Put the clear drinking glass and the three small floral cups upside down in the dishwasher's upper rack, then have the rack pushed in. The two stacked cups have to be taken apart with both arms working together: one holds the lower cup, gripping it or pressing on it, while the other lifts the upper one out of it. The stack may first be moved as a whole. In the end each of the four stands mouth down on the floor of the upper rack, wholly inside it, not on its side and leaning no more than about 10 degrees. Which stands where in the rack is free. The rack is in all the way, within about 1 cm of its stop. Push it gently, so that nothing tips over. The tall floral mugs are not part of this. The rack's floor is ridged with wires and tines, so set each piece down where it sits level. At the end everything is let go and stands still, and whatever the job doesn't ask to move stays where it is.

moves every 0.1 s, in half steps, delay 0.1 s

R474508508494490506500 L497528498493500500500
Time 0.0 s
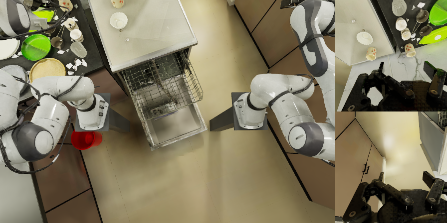C580 R641685401500587550400500500087e626642253 L373683400496586551400497497088e388644248

R450516514487480513500 L493554496485502498500
R436516522483474518500 L489568498482502499500
R443512522485474517500 L488562500484502500500
R441510517486476515500 L492562498484500500500
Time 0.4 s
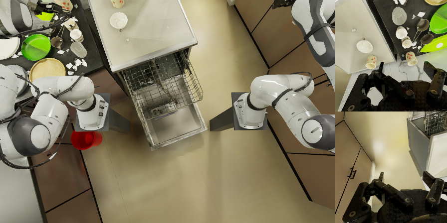C580 R628690405481591538403487482087e634635261 L371698398497592539400498499088e387638253

R441512514488478516500 L489562498484500500500
R440510516488478516500 L488562500484502500500
R440510516488478516500 L489562498482502499500
R440508516490478517500 L489562498482502499500
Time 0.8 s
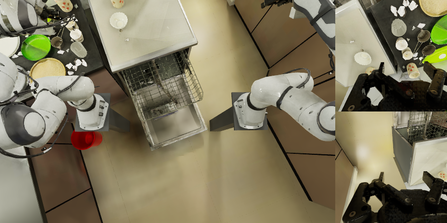C580 R615692408465590526409474468087e641628272 L369711397499597526400499500088e387632262

R438506514490478517500 L491560499484502500500
R441506514492478518500 L493560500484502500500
R438506514493478517500 L492562498484500500500
R439506513493480517500 L491562499484500500500
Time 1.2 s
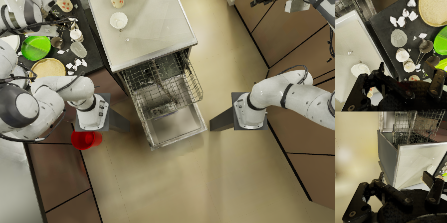C580 R603694411453587515418463457087e645624282 L368723396499599515400499501088e386626272

R437506512493480517500 L490562501487502499500
R439504513493480519500 L492562502488502500500
R439504513493482519500 L493564500491500499500
R439504513494482518500 L497564501491500499500
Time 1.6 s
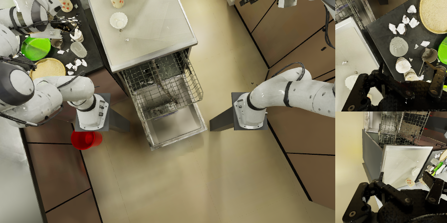C580 R590696413440580503430450448087e646621294 L366736396499600505400499501088e385620285

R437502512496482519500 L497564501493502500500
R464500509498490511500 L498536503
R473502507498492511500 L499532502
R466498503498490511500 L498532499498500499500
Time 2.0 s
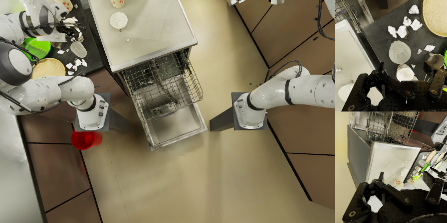C580 R581696415433574496440443443087e644618303 L366746396499600502400499502088e384618296

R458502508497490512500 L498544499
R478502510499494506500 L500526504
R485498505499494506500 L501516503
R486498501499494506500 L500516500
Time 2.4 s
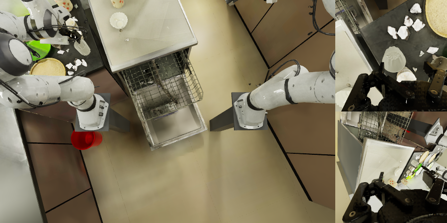C580 R575697416429570491447439441087e642618308 L366752396499600501400499502088e383617301

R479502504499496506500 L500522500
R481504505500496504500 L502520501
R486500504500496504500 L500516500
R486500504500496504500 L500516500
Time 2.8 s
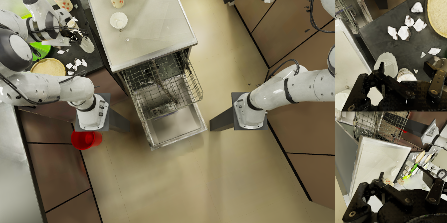C580 R570697416427567488451437440087e641617311 L366756395499600501400499502088e383617304

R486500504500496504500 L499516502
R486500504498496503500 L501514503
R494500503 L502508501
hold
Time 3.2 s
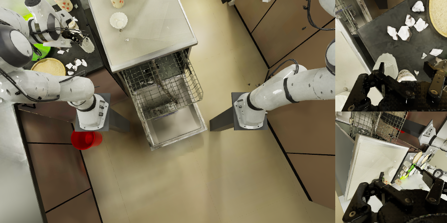C580 R568697417426566486454436439087e640617313 L366758396499600501400499502088e383617306

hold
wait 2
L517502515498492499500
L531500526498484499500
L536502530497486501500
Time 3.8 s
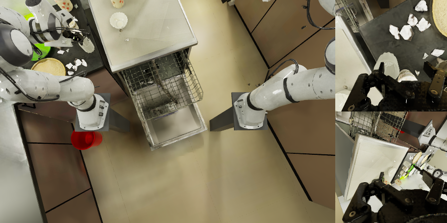C580 R569697417426566486454435439087e639617313 L370758399500600500400500495088e384617309

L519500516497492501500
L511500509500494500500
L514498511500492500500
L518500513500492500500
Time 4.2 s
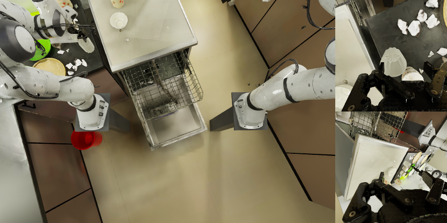C580 R569697417426566486454435439087e639617313 L373758401500600500400500490088e384617312

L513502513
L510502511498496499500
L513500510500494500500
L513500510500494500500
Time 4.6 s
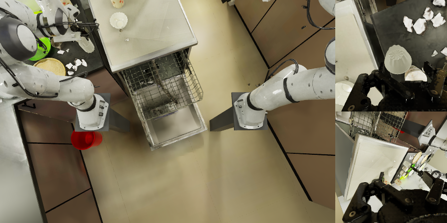C580 R569697417426566486454435439087e639617313 L376758404500600500401500486088e385617314

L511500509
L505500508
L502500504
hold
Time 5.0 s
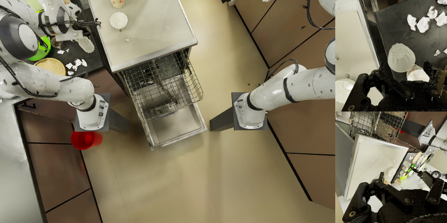C580 R569697417426566486454435439087e639617313 L377758405500600500401500485088e385617316

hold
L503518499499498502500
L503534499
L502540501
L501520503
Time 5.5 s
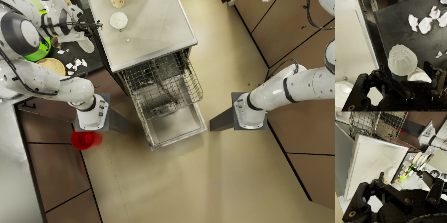C580 R569697417426566486454435439087e639617313 L377764404499600500401499484088e386617320

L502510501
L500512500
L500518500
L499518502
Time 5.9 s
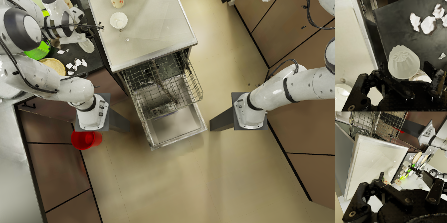C580 R569697417426566486454435439087e639617313 L377767404499600500401499484088e386618324

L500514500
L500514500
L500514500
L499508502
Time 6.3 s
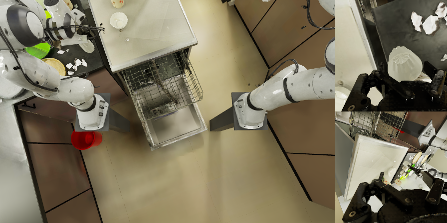C580 R569697417426566486454435439087e639617313 L377770404500600500401499484088e387618326

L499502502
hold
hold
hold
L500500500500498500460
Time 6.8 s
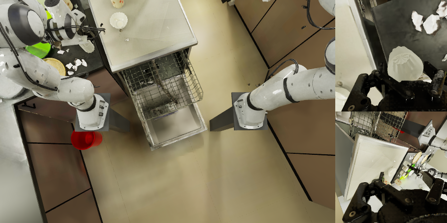C580 R569697417426566486454435439087e639617313 L377770404500600500401500484087e387618327

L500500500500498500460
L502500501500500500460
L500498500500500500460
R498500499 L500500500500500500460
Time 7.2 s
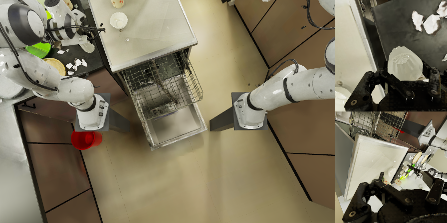C580 R569697417426566486454435439087e639617313 L377770404500600500401500484073e387618327

L500498500500500500460
R485502503500498504500 L500468500500500500460
R469504505500494507500 L500438500
R461508507500492507500 L499418497
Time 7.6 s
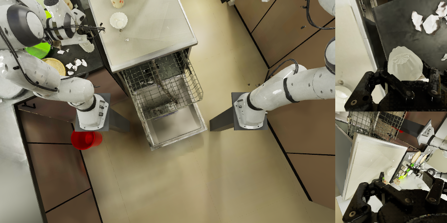C580 R565697417424564484457434438087e638617314 L377764405500600500401500484073e386618323

R477504507500496504500 L498454496
R481500505500496504500 L501462498
R475502504500494507500 L502448501
R461506507500492507500 L502420501
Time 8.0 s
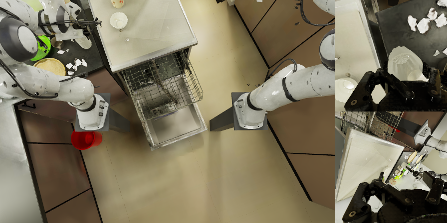C580 R560698417422560482463433436087e635617319 L378753405500600500401500484073e385617311

R474508508500494504500 L498446496
R480502507500494504500 L510460499499496495490
R475500504500494507500 L521452503499494490490
R462508505499494509500 L527428505501496487490
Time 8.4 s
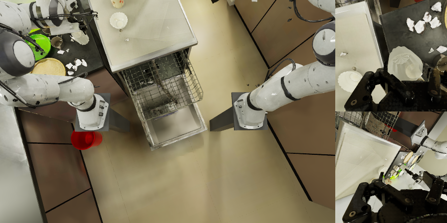C580 R553699418420556478470431434087e631617323 L380739405505600500402505481073e384617300

R475508506500496504500 L514452499501498491490
R475504506500494507500 L528470500499494486490
R465502505501492510500 L547466507500490477490
R464510506499494509500 L546458509502494478490
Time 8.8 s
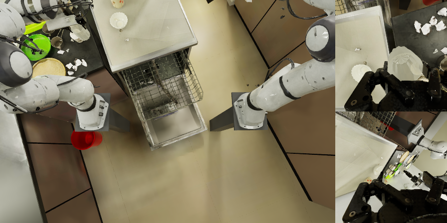C580 R547700419418552474476430433087e627618327 L387732406515599501404515476073e383618295

R457514510501494510500 L542468504502492478490
R452504507502492513500 L554480504501488470490
R445512507501490514500 L568484510501488466490
R442516508501490514500 L567486509503488467490
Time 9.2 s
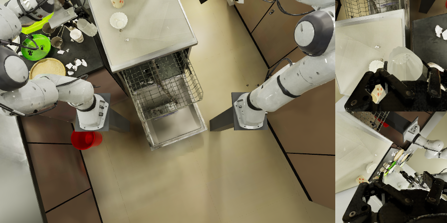C580 R537702420416545470486429431087e620620333 L398727407535594504411534469073e380618294

R444514509501492517500 L567494509503488467490
R447512508503494515500 L568496510504486465490
R446514505501494517500 L567496509502486464490
R446514505501494517500 L566496511501486466490
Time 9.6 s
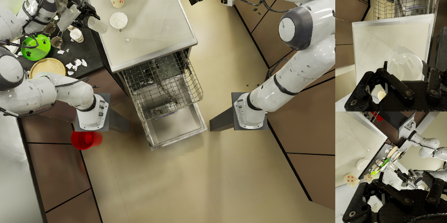C580 R524706421412534466500429430087e611624342 L414725409559580510429558461073e377619295

R447516508503494518500 L566498511503486467490
R447516508503494518500 L566498514503486467490
R445516507500494519500 L567498512504486465490
R447518508502496520500 L566496514504488465490
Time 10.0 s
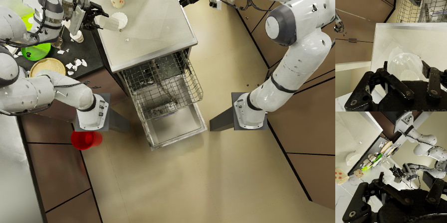C580 R514709422410524463511431429087e604628348 L426724411574565517447573456073e374619299

R448518506502498520500 L565498513503486467490
R449518504502498520500 L565498513501486466490
R449520507503498523500 L565496513501486466490
R448522509503500523500 L565498513504486465490
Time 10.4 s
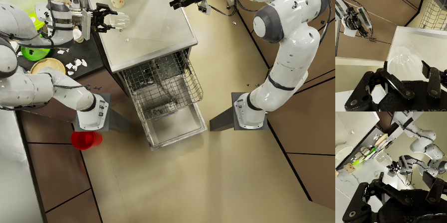C580 R503712423408511462523435427087e598635354 L440724413586544526472583452073e375618306

R448524509503502523500 L566496514504486465490
R449522507503502523500 L565498513503486467490
R454522508503502523500 L557496513502488469490
R464522509502504520500 L549498511502488473490
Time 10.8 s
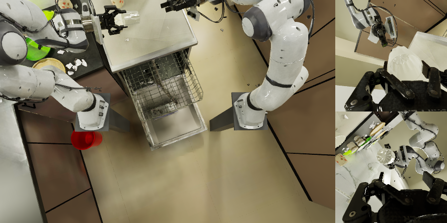C580 R492717424407496464532442425087e593643361 L454723415591521535498588452073e380617316

R473516507501504517500 L537498508503490479490
R484506504501502510500 L520498505502494489490
R486506504500500507500 L517496503501496491490
R486506504502502508500 L519496504502496489490
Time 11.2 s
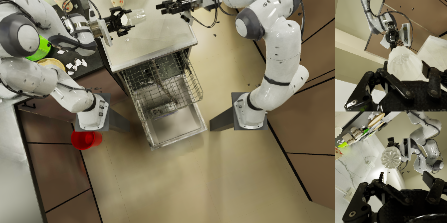C580 R487720425407488466535446423087e589649365 L460722416591510540511588453073e387618323

R485510503501502510500 L524500503502496489490
R487512502500502507500 L517504503501496491490
R490506506499500506500 L514496504501498491490
R490504506499500506500 L515496502500498493490
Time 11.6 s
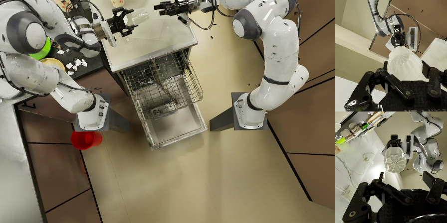C580 R485721425407484467537448423087e588651366 L463722416591504542518587454073e391618326

R489506503500502507500 L517500503500496493490
R490508501501502505500 L514498504501496494490
R495504501 L506500501
R498500503
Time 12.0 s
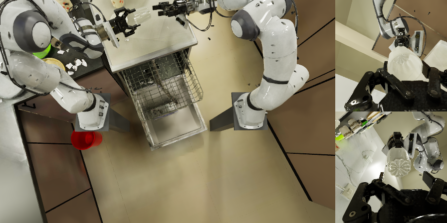C580 R483722425407481467538450422087e588653367 L466723417590501544521586454073e393618328

hold
hold
hold
hold
hold
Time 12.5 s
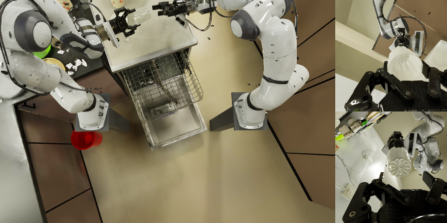C580 R483722426407481467538450422087e587654367 L466722417590501544521586454073e393618328

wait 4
R479502492499498502500
R463502488
R456504488497498501500
R479502497
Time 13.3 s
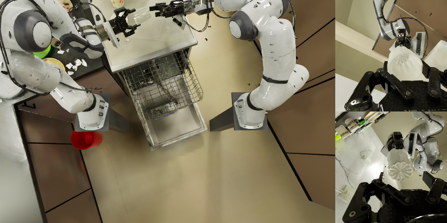C580 R477723423408480466539449424087e586655368 L466722417590501544521586454073e393618328

R486498496
R486498496
R479500492
R482500494
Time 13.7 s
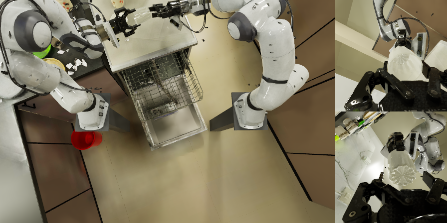C580 R474723422408480466540449424087e585656367 L466722417590501544521586454073e393618328

R487500495
R487500495
R485502494
R486502496
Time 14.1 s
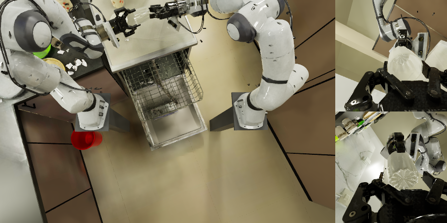C580 R472723421408480466540449424087e584656367 L466722417590501544521586454073e393618328

R494500499
R497500501
hold
hold
R500500500502500501460
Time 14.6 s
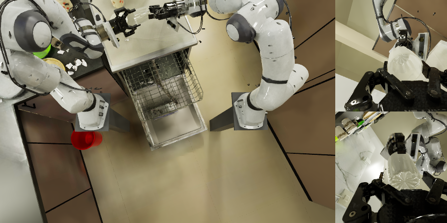C580 R471723420408480466540449424087e584656367 L466722417590501544521586454073e393618328

R499500502502500501460
R500500500500500500460
R500500500500500500460
R500500500500500500460
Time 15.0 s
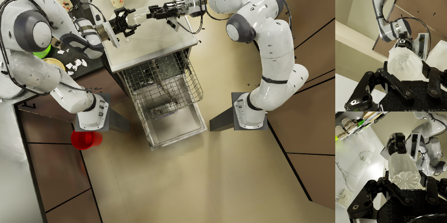C580 R471723421408480466540449424064e583657367 L466722417590501544521586454073e393618328

R500500500500500500460
R500500500500500500460
R500500500500500500460 L500500500500500500515
L500500500500500500515
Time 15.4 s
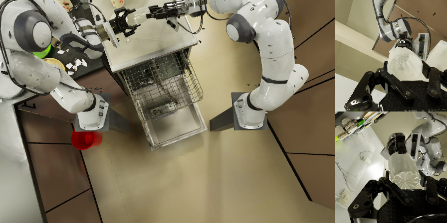C580 R471723421408480466540449424064e583657367 L466722417590501544521586454076e393618328

L500500500500500500515
L500502500500500500510
R511498504 L477504488
R522498510 L455504478
